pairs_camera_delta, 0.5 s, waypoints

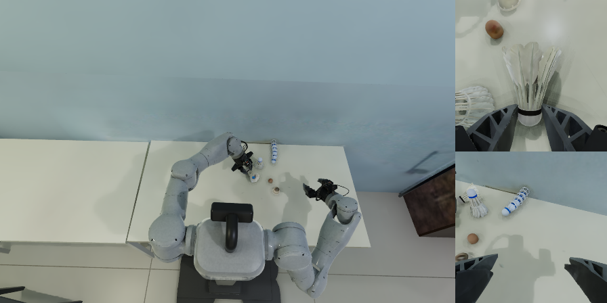R 431 164 1216, -26 -36 90, 95 -27 17, 79. L 119 111 1366, 42 64 65, -74 65 -15, 23. Camera 1245, 2 -52 -85

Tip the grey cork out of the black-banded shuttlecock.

L: position x=+11 y=+6 z=-20 rotation rx=-3.4 ry=+5.3 rz=-5.8 grip=-11
